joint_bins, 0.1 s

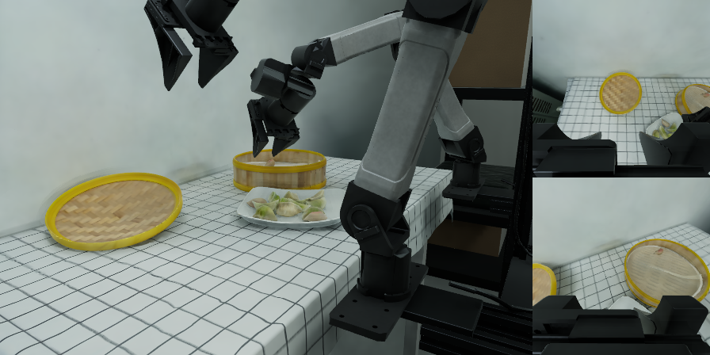R joints 52 125 108 -52 50 69, 378 15 124, 75 -29 -60, -41 -91 -7, 49. L joints 0 74 84 -51 1 0, 333 303 290, 75 -2 -66, -1 -100 2, 72. Camera -154 813 303, 54 -81 -24, -83 -55 -1

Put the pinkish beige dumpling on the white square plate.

119 134 139 116 130 136 174 128 128 128 128 128 128 251
